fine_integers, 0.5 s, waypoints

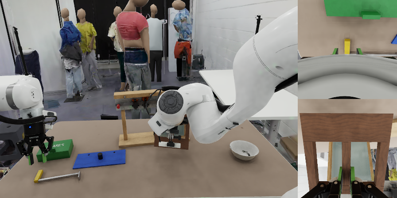R 495 -119 157, 77 -11 -63, 18 98 4, 17. L 394 455 62, -36 -7 -93, 19 -98 0, 47. Camera -268 -27 581, 93 1 -37, -1 -100 -4
49520,-11931,15693,2219,22402,-503,1657,39441,45502,6164,30385,2963,-5825,4690

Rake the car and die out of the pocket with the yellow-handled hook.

50078,-19394,14347,3858,24870,-682,0,39204,45465,5199,30386,2959,-5800,4630
